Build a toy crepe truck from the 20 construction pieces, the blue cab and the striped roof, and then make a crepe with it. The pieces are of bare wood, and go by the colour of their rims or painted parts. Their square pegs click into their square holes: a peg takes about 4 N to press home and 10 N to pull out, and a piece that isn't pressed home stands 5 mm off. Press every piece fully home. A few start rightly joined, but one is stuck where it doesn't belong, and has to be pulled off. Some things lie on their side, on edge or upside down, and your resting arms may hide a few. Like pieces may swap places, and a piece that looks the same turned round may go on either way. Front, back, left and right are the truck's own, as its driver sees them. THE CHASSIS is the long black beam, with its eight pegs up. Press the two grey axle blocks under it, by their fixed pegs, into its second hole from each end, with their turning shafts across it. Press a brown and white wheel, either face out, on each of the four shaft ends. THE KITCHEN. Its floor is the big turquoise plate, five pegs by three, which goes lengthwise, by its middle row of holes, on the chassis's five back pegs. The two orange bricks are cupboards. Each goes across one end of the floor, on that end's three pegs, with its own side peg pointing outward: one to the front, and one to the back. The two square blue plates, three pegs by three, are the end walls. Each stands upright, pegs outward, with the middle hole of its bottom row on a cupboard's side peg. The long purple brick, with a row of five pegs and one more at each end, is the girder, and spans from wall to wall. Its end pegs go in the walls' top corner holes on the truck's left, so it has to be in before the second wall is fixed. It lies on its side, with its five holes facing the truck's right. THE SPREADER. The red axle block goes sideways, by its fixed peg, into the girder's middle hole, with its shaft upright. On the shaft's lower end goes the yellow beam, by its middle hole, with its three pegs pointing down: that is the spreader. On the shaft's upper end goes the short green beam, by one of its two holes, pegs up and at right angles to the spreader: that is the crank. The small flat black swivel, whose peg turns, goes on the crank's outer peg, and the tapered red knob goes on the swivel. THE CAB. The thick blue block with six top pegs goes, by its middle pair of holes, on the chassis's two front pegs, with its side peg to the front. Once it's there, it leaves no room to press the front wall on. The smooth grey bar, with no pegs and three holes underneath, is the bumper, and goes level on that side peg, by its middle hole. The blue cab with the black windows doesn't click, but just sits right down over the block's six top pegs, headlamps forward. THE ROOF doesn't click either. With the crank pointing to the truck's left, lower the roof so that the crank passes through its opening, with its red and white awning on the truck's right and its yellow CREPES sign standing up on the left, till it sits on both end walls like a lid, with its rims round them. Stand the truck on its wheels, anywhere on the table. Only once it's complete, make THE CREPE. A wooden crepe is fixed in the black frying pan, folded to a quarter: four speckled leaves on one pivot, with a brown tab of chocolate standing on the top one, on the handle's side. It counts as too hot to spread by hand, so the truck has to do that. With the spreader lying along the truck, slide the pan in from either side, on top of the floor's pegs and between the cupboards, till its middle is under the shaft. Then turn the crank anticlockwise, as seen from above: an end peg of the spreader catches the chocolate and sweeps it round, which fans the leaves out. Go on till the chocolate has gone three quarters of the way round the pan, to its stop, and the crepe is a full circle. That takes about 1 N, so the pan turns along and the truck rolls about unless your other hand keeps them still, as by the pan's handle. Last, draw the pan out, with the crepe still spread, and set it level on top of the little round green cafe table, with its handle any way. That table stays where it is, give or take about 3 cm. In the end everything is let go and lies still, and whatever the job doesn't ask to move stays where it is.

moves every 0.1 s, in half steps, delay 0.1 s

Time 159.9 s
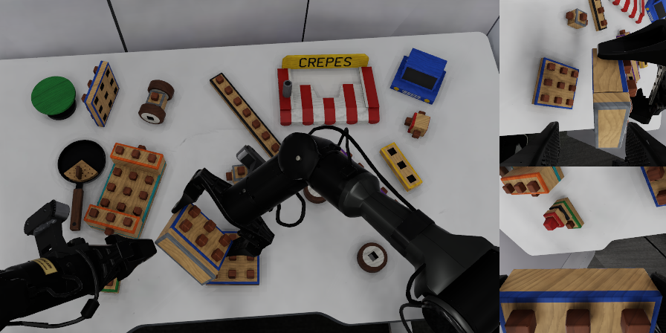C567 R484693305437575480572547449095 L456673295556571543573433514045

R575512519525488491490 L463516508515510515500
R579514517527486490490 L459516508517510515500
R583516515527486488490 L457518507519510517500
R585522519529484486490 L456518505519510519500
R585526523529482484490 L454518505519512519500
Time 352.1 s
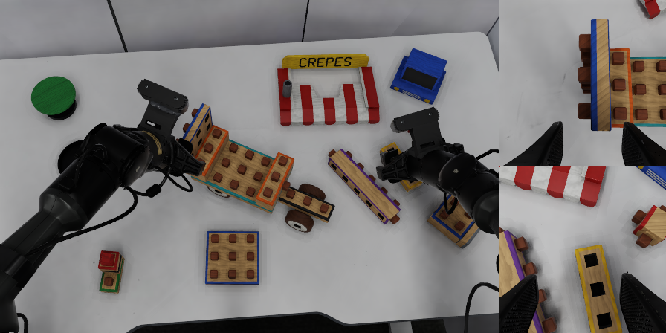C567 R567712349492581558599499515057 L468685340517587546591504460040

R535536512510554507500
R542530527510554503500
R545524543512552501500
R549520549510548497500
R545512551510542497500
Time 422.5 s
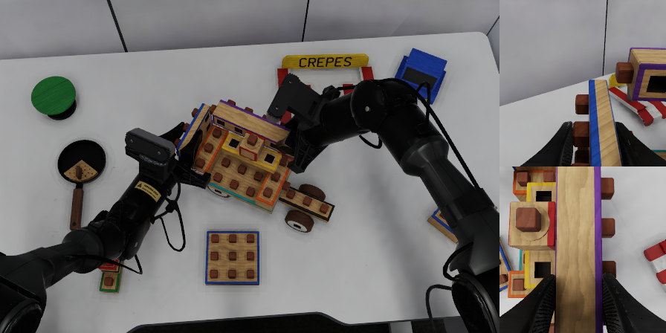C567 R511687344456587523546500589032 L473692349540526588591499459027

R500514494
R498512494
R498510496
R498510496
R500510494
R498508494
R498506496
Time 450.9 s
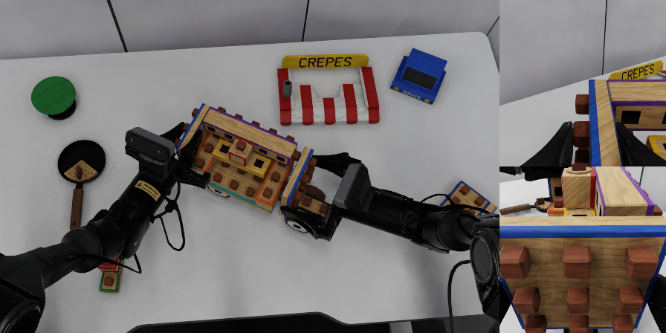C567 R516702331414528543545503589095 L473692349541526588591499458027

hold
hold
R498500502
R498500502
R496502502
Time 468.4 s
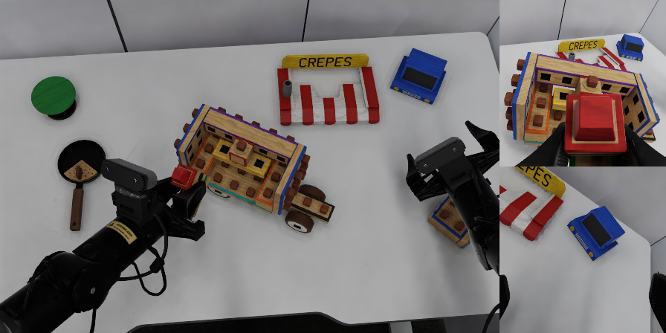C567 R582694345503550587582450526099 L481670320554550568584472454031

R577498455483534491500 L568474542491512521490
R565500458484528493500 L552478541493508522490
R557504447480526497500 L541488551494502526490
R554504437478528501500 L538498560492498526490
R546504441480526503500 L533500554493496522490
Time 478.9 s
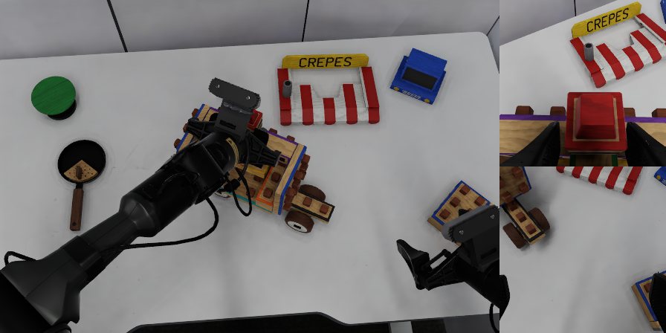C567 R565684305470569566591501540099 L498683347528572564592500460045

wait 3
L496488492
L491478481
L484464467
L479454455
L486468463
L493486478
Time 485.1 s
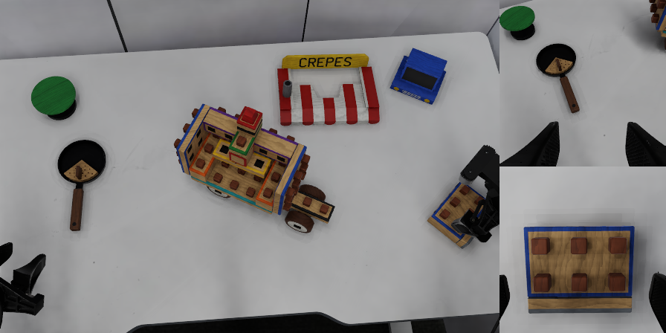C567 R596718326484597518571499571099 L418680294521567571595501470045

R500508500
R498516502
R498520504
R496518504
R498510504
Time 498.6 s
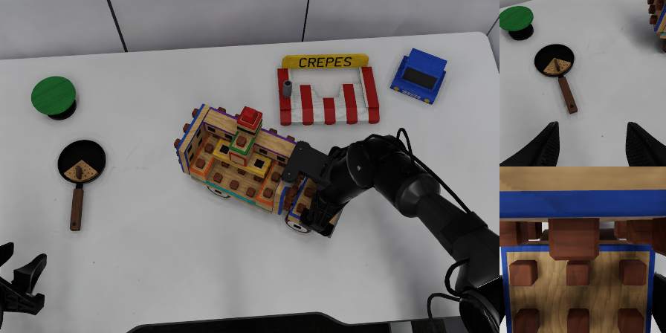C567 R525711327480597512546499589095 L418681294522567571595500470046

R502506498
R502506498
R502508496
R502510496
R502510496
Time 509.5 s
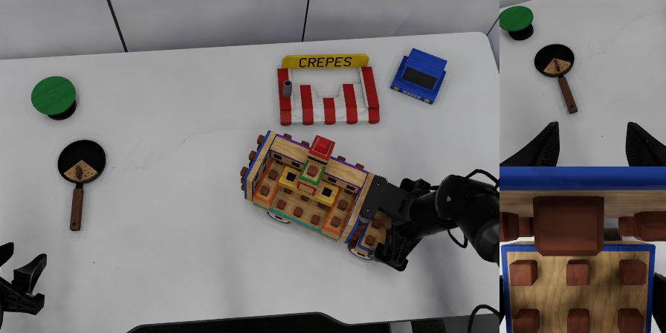C567 R554714314478597513546498589095 L418681294522567571595500470046

R504502494
R502502496
hold
hold
R502488494
R506472494
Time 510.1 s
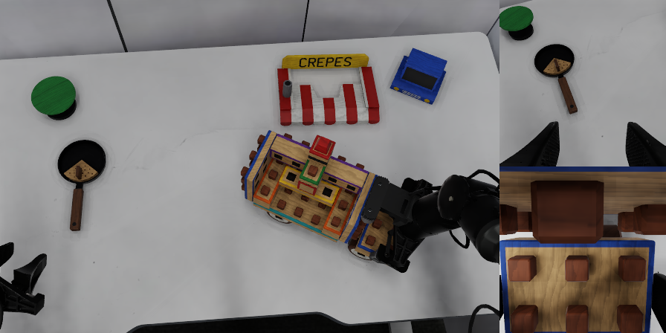C567 R554714313478597512545499589099 L418681294522567571595500470046

R512450495
R516432495
R512448497
R506470500
R502486502
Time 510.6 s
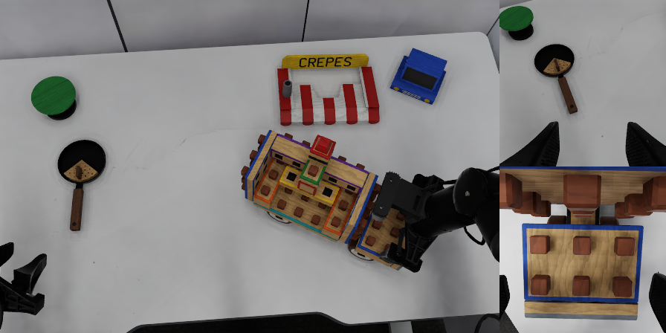C567 R556706311478597510544500590099 L418681294522567571595500470046

R502490506
R502490506
R502490508
R500492506
R500496502
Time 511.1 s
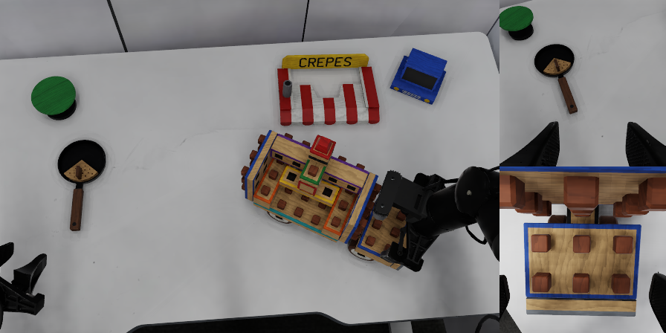C567 R556705312478597511545500589099 L418681294522567571595500470046

hold
hold
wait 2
R503490510504506500500
R507480522506512498500
R514464541512522497500
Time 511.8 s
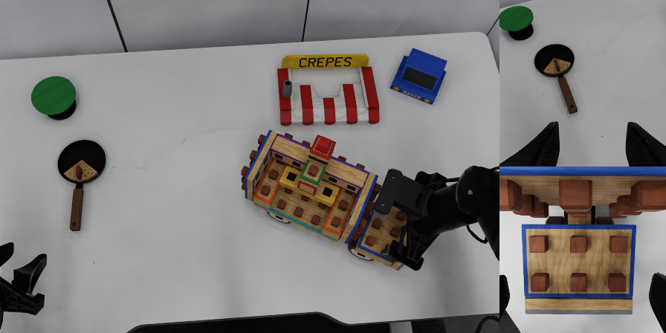C567 R557703314479597514548497587099 L418681294522567571595500470046

R519452551516528497500
R523438557520534497494
R524430564522538497494
R528434566520542499493
R528442564516544501500
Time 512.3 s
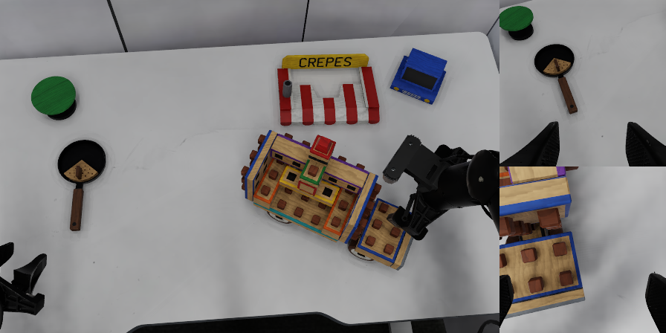C567 R562691325486595530566487574091 L418681294522567571595500470046

R526460566510544503500
R528480570506546504500
R528498572500546504500
R528508574500546504500
R527510578502548504500
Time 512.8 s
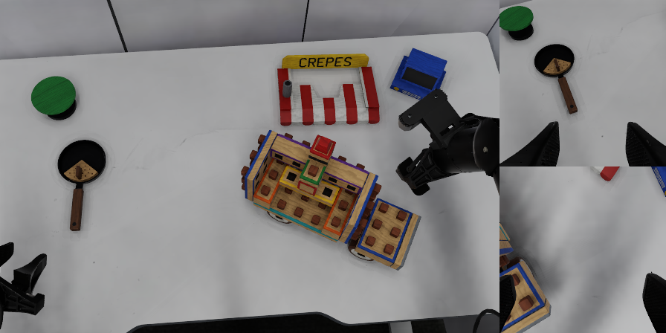C567 R569686340497593536588486545090 L418681294522567571595500470046

R525512578502548506500
R525512580506546506500
R525514582506546506500
R523516582508546506500
R523516582510546505500
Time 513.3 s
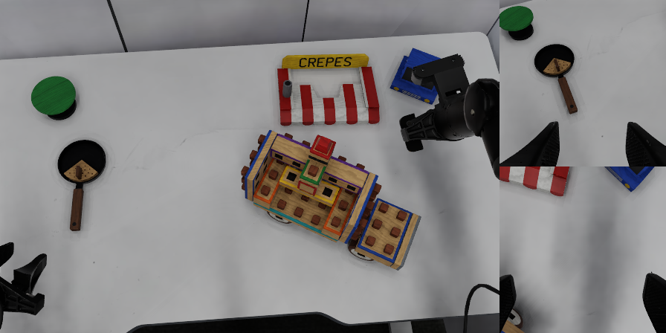C567 R575688353505593536598488516090 L418681294522567571595500470046

R523520582510544505500
R523522584512544507500
R519526585512540507500
R515532587514536505500
R511528575512526503500
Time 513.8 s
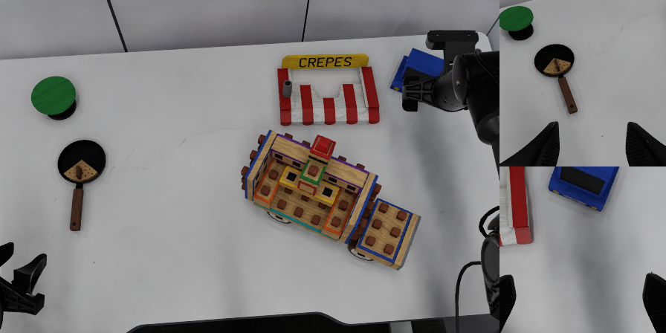C567 R581694367514592537598492484090 L418681294522567571595500470046

R508532573512522503500
R505536576512522505500
R505540580512522505500
R503548578512522505500
R504550572512520503500
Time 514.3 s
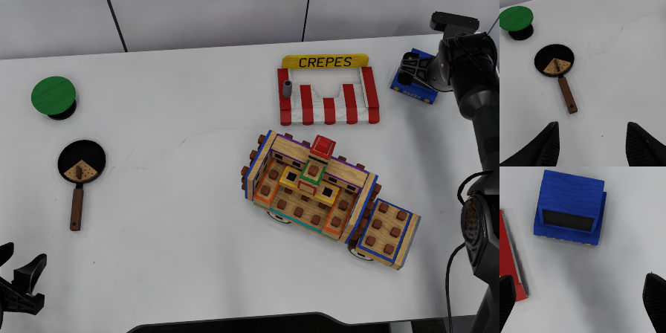C567 R584703382519590539593496464090 L418681294522567571595500470046

R502544562510516503500
R499536554510512503500
R497530544508508502500
R498526534508506500500
R498524528506504500500
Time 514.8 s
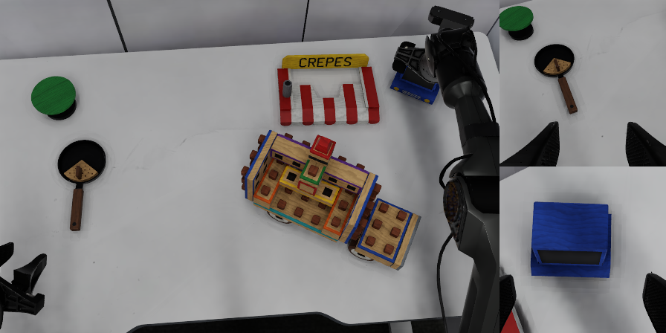C567 R586710389522589540589498455090 L418681294522567571595500470046

R497520524
R497516524
R497514522506500500500
R497514520
R497514520
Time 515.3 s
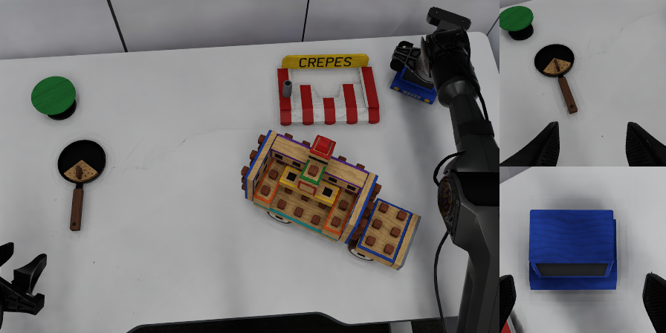C567 R586714392522589540588499453090 L418681294522567571595500470046

R497510518
R497506516
R495502514
R495500512
R493500510
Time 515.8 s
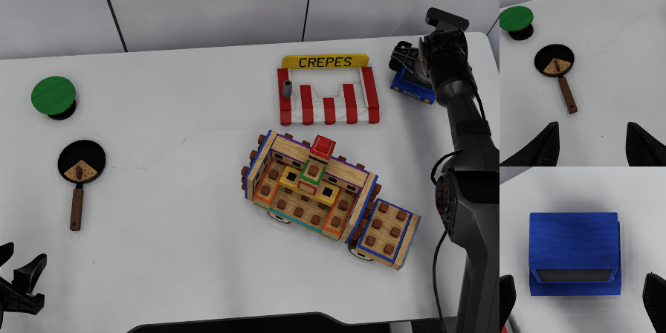C567 R586715393522589540588499453090 L418681294522567571595500470046

R495502510
R496502508
R498502504
hold
hold
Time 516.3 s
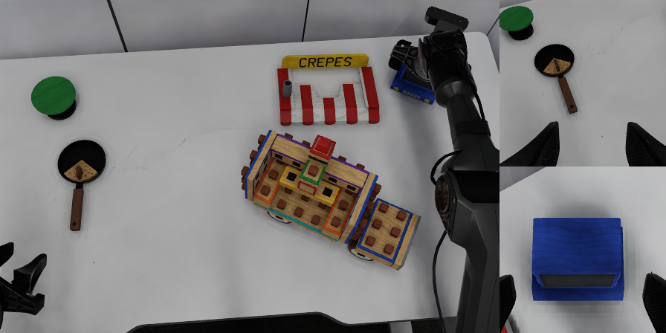C567 R586715394522588542589500454090 L418681294522567571595500470046

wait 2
R498514506
R493526510500500498500
R497532516
R501530516
R503522516
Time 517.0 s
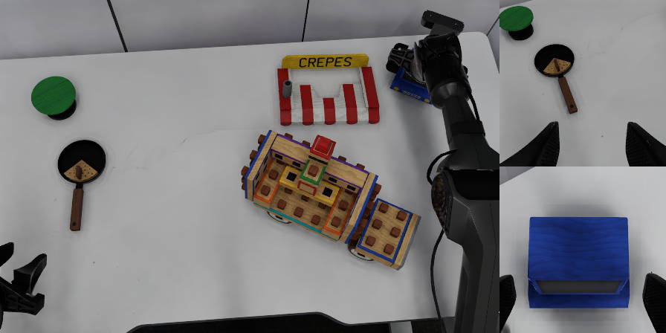C567 R586721396523588542589499454090 L418681294522567571595500470046

R503510510
R503508510
R503508510
R505508510
R505508508
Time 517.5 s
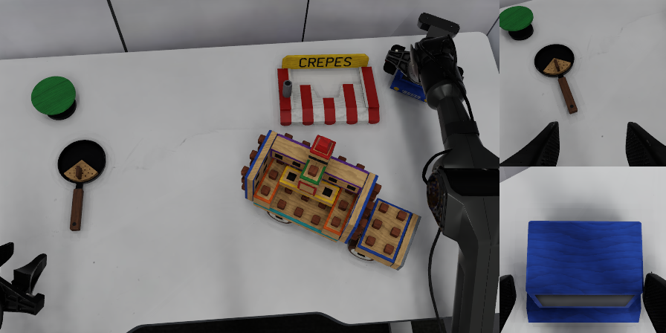C567 R586724398523588542589499454090 L418681294522567571595500470046

R507508508
R509510509
R510506505
R508502502
R506498500
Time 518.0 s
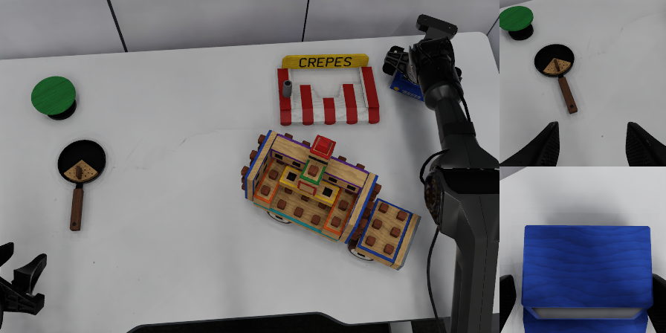C567 R586726399523588542589499454090 L418681294522567571595500470046

R506496502
R506496500500502502460
R504496500500502502460
R502500498500502502460
R502500498500500502460
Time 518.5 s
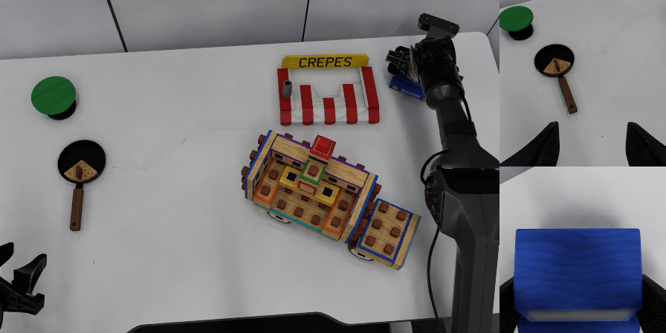C567 R587725399523587543589499454074 L418681294522567571595500470046

R500500498500500502460
R500500498500502500460
hold
hold
hold
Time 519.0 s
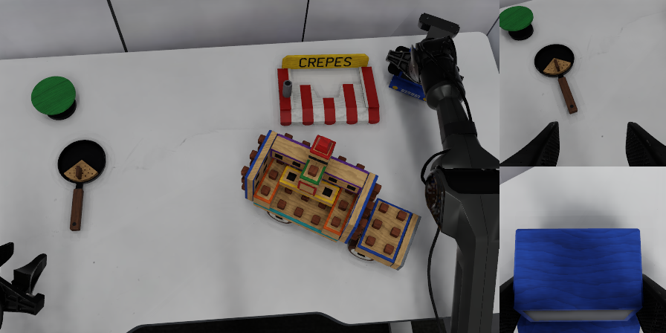C567 R587725399523588543589500454074 L418681294522567571595500470046

hold
R500482498
R500464498
R499434486496494498490
R495406480494490498490
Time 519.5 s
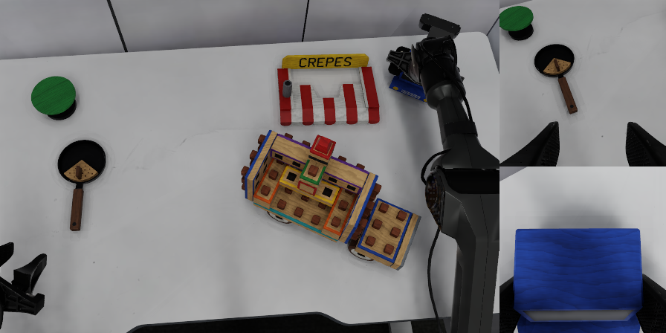C567 R587723397523589539589497454074 L418681294522567571595500470046

R490380459492480498490
R488372441490472497490
R487378423490468497490
R485390413488466499490
R482404405486464499490
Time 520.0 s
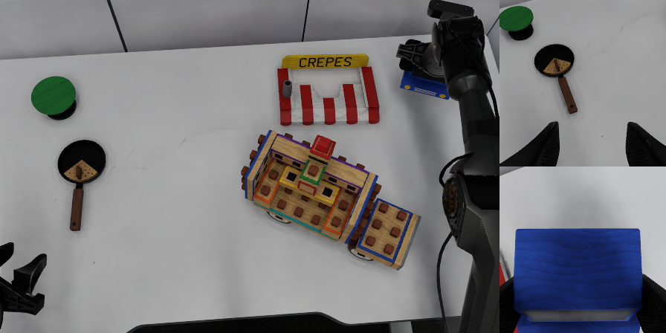C567 R585702385518592536595494469074 L418681294522567571595500470046

R480410401486464499490
R482424407488464499490
R487434415492466502490
R490450431494472502490
R506460436494468500490
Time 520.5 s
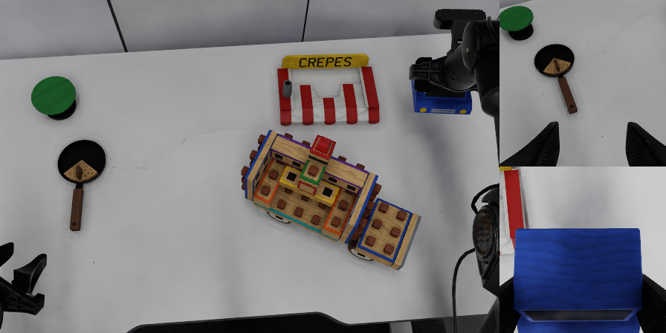C567 R582688367510595530599492492074 L418681294522567571595500470046

R516468437494462500490
R532474440496454500490
R539478444500452500490
R541482448502450500490
R539482450506448500490
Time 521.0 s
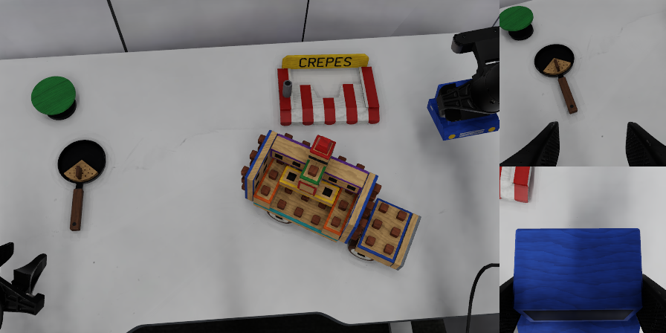C567 R590684353500596528597493524074 L418681294522567571595500470046

R533482454510448499490
R531480454512448499490
R527478458516450497490
R527476460518450497490
R516478461520452497490
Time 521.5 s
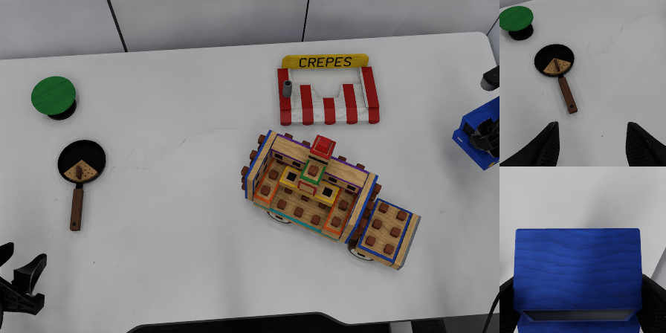C567 R597682343490594532584490554074 L418681294522567571595500470046

R506480464522454497490
R472492466518458501490
R444502470514462505490
R451500487510476505490
R445504489508482506490
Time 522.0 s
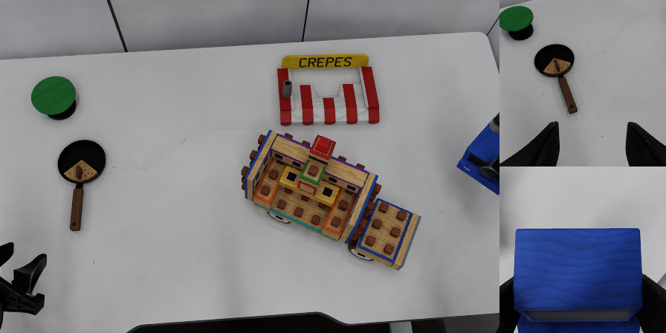C567 R591683335480592534569489571074 L418681294522567571595500470046

R433508488508482506490
R421512483505480508490
R417514479503480510490
R417514475503482510490
R420516471503482510490
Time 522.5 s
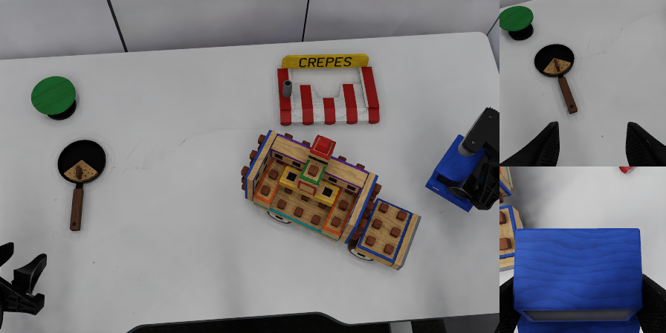C567 R576688328471591530561493579074 L418681294522567571595500470046

R422516467501482510490
R424516465501482510490
R426516463501484510490
R449508479504488508490
R455506481504490508490
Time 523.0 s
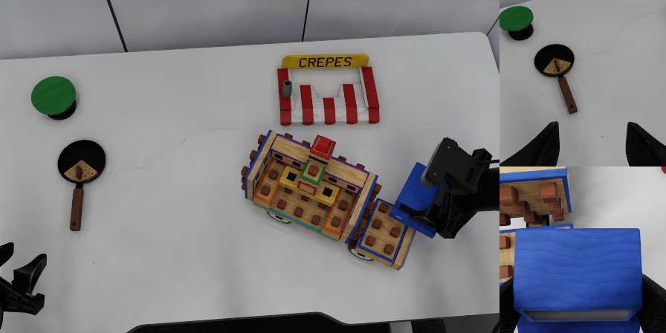C567 R564693320464590525553498585074 L418681294522567571595500470046

R459506481504490506490
R459506479502490506490
R461504482502490506490
R470500492504494506490
R478504497504496504490
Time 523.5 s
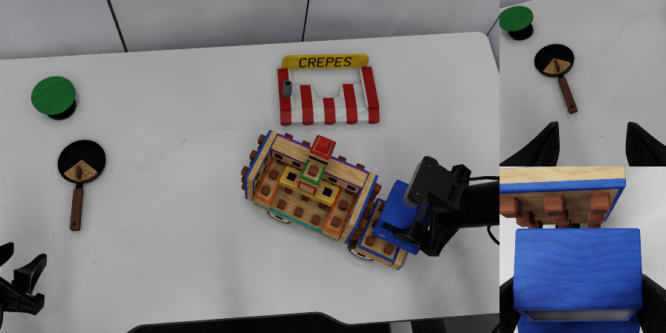C567 R558696314460589522549501587074 L418681294522567571595500470046

R482506501504496504490
R484508501504496504490
R484506501504496504490
R484508501504496504490
R484508501504496504490
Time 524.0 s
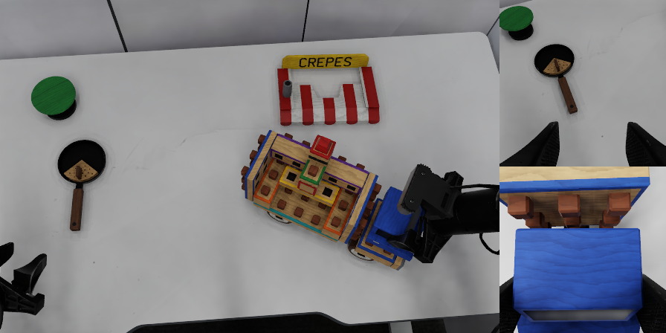C567 R556698313459589521548501587074 L418681294522567571595500470046

R484506501504496504490
R486502503504496504490
R490498505
R490494507
R492494507
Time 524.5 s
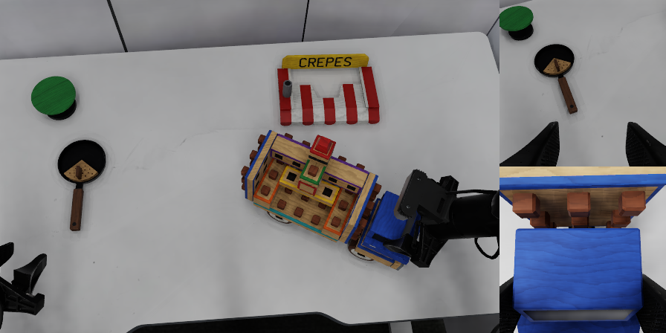C567 R555700312458588521547501588074 L418681294522567571595500470046

R492494507
R492494507
R492496505
R496496506
R498498504
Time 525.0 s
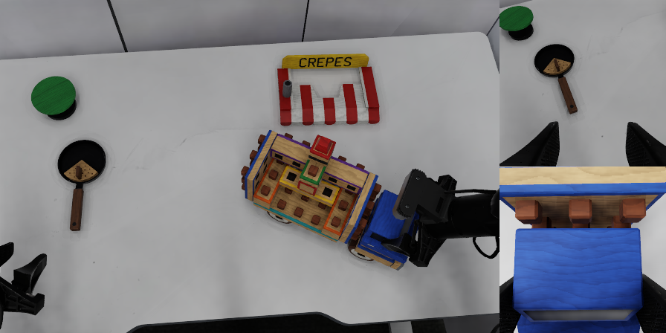C567 R554699313457588522547501588074 L418681294522567571595500470046

R500498504
hold
hold
hold
hold
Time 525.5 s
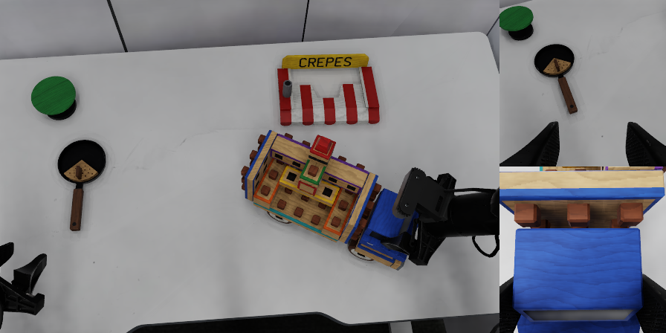C567 R554699313457588522547501589074 L418681294522567571595500470046

hold
R504504500
R506508502502500500490
R506510502
R504512500
R504516496
R504518494
R504516494
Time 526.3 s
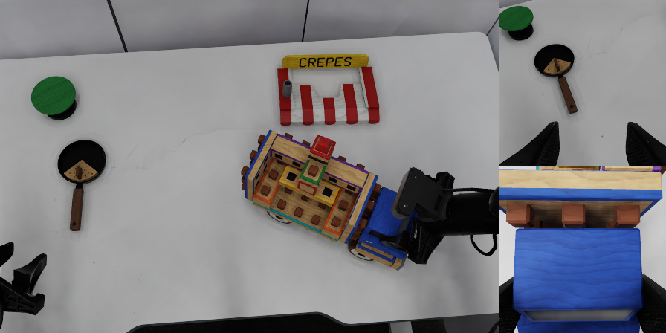C567 R554700314457587523545499589074 L418681294522567571595500470046

R504516494
R504518494
R506520492
R506522492
R506522492
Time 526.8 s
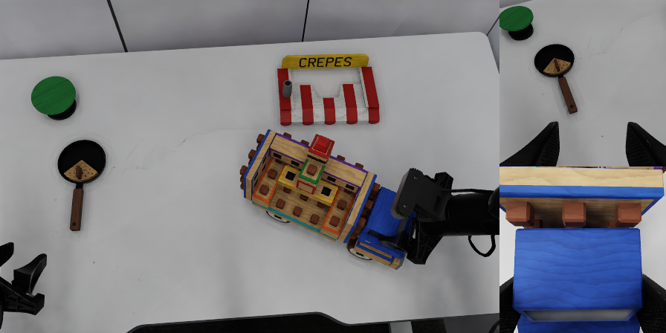C567 R553700315456586524545499589074 L418681294522567571595500470046

R508522493
R508522493
R509522491
R511522491
R511522491496500496490
